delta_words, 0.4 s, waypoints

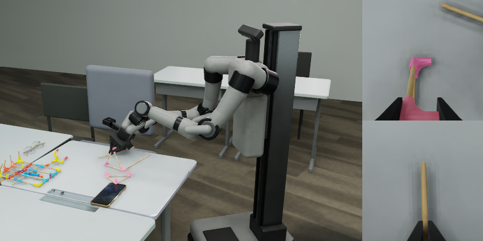R -327 811 1789, -66 56 -50, -60 0 80, 3. L -293 744 1669, -51 81 28, 51 2 86, 24. Base. Camera 832, 0 34 94, 100 0 0

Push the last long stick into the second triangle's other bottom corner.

R right 33 down 2 ccw 11 close 3 L right 1 up 1 away 3 tipaway 0 close 24 B500500500
